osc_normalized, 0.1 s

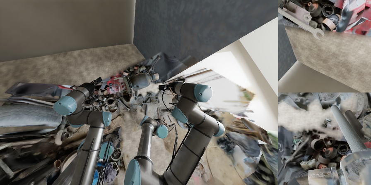R 377 -309 580, 47 1 -89, 1 100 1, 88. L 535 202 537, 68 -23 -70, -14 89 -44, 87. Camera 232 10 1135, 22 -18 -96, -25 -96 12

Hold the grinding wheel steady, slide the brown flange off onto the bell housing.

[0.000, 0.000, 0.000, 0.000, 0.000, 0.000, -1.00, 0.045, -0.059, -0.050, -0.092, -0.025, 0.015, -0.99]
